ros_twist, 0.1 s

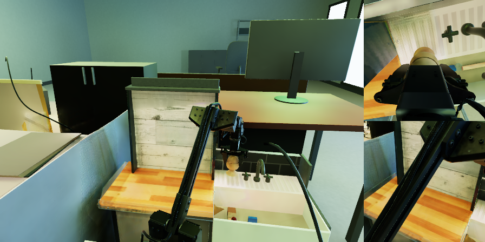R 438 -120 191, 3 -1 -100, -16 -99 0, 47. Camera -296 -75 605, 92 19 -34, 20 -98 0

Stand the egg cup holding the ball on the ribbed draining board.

twist: {linear: {x: 0.046, y: -0.003, z: -0.081}, angular: {x: 0.00, y: -0.05, z: -0.01}}
gripper: {position: 0.003}
